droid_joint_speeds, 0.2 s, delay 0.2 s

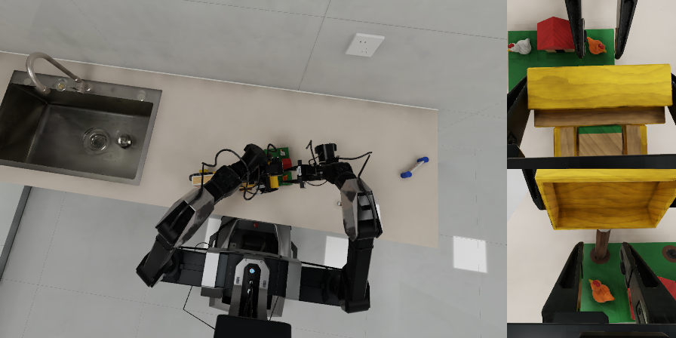R joints 15 146 -94 29 68 -79, 384 -73 93, -17 92 -35, 98 19 1, 31. L joints -37 133 -95 16 -25 33, 378 -29 126, 15 -66 -73, -98 -22 0, 95. Camera 239 20 950, 18 3 -98, 13 -99 -1

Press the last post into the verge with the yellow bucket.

[-0.01, 0.00, 0.02, -0.03, 0.00, 0.05, 0.69, -0.01, 0.03, 0.04, -0.02, 0.05, -0.01, 0.48]
